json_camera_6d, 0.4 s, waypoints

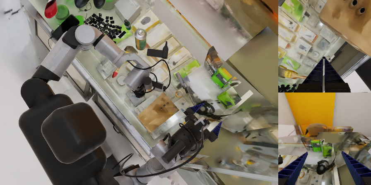R 309 91 1096, 73 -59 36, 67 73 -16, 103. L 16 -17 1339, 12 21 97, -21 96 -19, 7. Camera 1379, 0 -20 -98
{"right": {"position": [0.309, 0.091, 1.096], "rotation": [0.168, -0.356, -0.919, 0.666, 0.728, -0.161], "gripper": 0.103}, "left": {"position": [0.016, -0.017, 1.339], "rotation": [0.969, 0.186, -0.160, -0.215, 0.959, -0.185], "gripper": 0.007}}

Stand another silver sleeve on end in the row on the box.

{"right": {"position": [0.309, 0.091, 1.096], "rotation": [0.168, -0.356, -0.919, 0.666, 0.728, -0.161], "gripper": 0.103}, "left": {"position": [0.062, 0.049, 1.298], "rotation": [0.847, 0.072, -0.526, -0.191, 0.966, -0.175], "gripper": 0.000}}
